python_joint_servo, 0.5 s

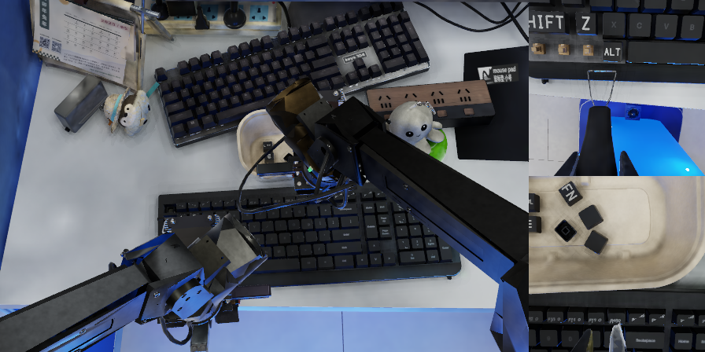R joints 37 116 96 -53 11 32, 383 -51 81, 30 1 -95, 6 -100 1, 11. L joints -49 88 60 -54 -11 -52, 206 107 75, 17 2 -98, 6 -100 -1, 24. Camera 4 4 878, 43 3 -90, 0 -100 -3
right.servo_j([0.648, 2.032, 1.684, -0.923, 0.194, 0.564])
right.gripper.move(0.011)
left.servo_j([-0.863, 1.529, 1.042, -0.950, -0.186, -0.909])
left.gripper.move(0.024)

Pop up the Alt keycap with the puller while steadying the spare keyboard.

right.servo_j([0.624, 1.914, 1.428, -0.787, 0.182, 0.541])
right.gripper.move(0.000)
left.servo_j([-0.868, 1.555, 1.024, -0.900, -0.199, -0.926])
left.gripper.move(0.000)
